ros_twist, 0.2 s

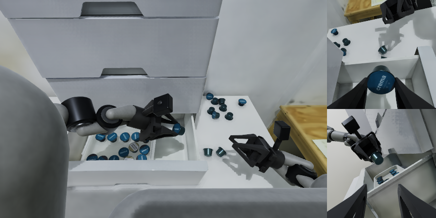R 327 -153 175, 29 92 25, 89 -17 -42, 40. L 353 29 211, 9 -85 -51, -98 2 -21, 36. Base. Camera 64 61 589, 70 0 -72, 0 -100 0

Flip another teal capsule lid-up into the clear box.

right_twist: {linear: {x: 0.022, y: -0.010, z: -0.012}, angular: {x: -0.52, y: -0.14, z: 0.09}}
right_gripper: {position: 0.041}
left_twist: {linear: {x: 0.027, y: 0.128, z: 0.008}, angular: {x: 0.50, y: -0.02, z: 0.14}}
left_gripper: {position: 0.033}
cmd_vel: {linear: {x: 0.000, y: 0.000}, angular: {z: 0.00}}
